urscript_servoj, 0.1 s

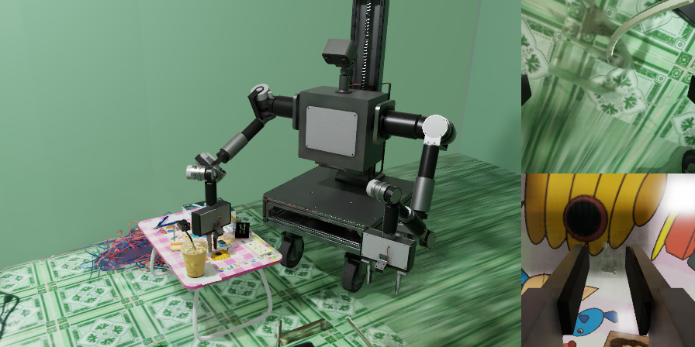R joints 151 -82 -126 -63 38 112 -55, 629 -212 27, 1 0 -100, 99 -10 1, 19. L joints -112 -87 103 -112 -9 130 -17, 545 418 71, 4 0 -100, 0 -100 0, 82. Torso joints 0. Base. Camera 1753 859 882, -75 -57 -34, -60 80 0
servoj([2.6329, -1.4225, -2.2063, -1.1075, 0.6650, 1.9512, -0.9536]) # right
rq_move(196) # right
servoj([-1.9584, -1.5205, 1.7957, -1.9483, -0.1542, 2.2715, -0.2998]) # left
rq_move(1) # left
set_torso([0.000])
set_base([0.000, 0.000, 0.0000])

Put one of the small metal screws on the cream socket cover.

servoj([2.6267, -1.4227, -2.2117, -1.0928, 0.6629, 1.9327, -0.9591]) # right
rq_move(197) # right
